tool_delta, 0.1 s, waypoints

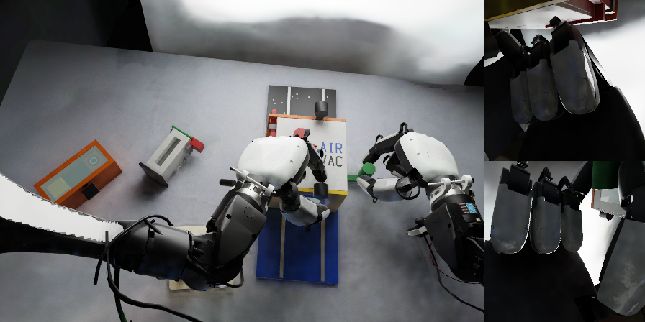R 221 681 286, -89 34 31, -32 0 -95, 21, tips 47 94 67, 50 47 72, 28 75 5, 41 72 -10, 52 72 -28. L 122 612 220, 93 35 -8, 9 0 100, 38, tips 35 -103 74, 36 -38 77, 22 -73 10, 36 -72 -4, 50 -71 -18. Camera 731, 0 91 41, 100 0 0

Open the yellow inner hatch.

R500500500500500499480t500500500 L500500500499500500493t500501500i500500500
